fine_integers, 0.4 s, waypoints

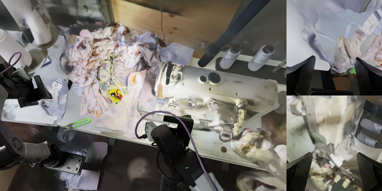R 216 -210 163, 75 -1 -66, 66 1 75, 86. L 231 415 87, 44 -7 -90, 45 -85 28, 75. Camera 7 -95 867, 39 9 -91, 21 -98 0
21614,-21026,16273,17035,17190,7589,8623,23098,41463,8711,27876,7698,6129,7511

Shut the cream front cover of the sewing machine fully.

21614,-21026,16270,17041,17197,7599,8687,21118,41216,11782,27785,7767,5756,7487
